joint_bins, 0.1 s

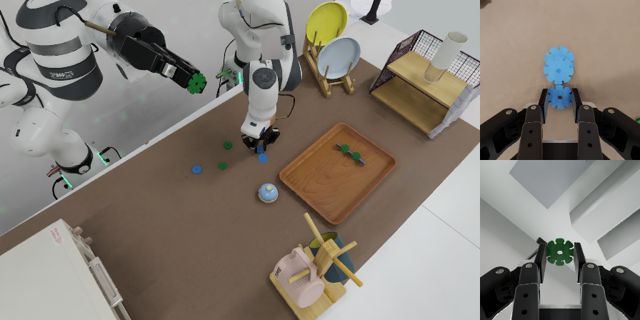R joints 44 -28 -16 -117 -105 153 -129, 560 -202 636, 100 6 6, 0 70 -71, 32. L joints -46 6 2 -136 0 142 -12, 405 119 12, 0 1 -100, -45 -89 -1, 32. Camera 877 -376 957, -42 36 -83, 65 76 -1

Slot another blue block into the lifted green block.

128 128 128 128 128 128 128 0 128 128 128 128 128 128 128 61
